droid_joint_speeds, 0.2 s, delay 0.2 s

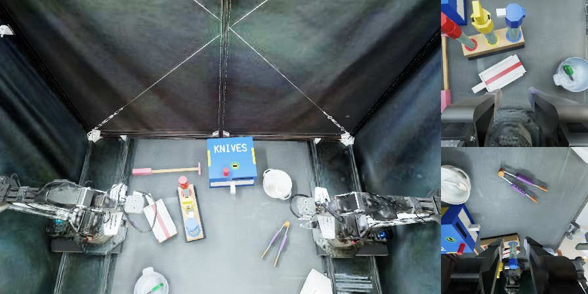R joints 1 -49 36 1 74 2, -10 -266 272, -1 46 -89, -100 0 1, 26. L joints -5 -47 35 2 78 -6, -7 281 268, -1 -41 -91, -100 -1 1, 35. Camera -223 13 1228, 44 -1 -90, 1 -100 2

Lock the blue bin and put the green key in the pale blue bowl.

[-0.04, 0.01, 0.00, 0.05, -0.01, -0.04, 0.57, 0.00, 0.00, 0.00, 0.00, 0.00, 0.00, 0.41]
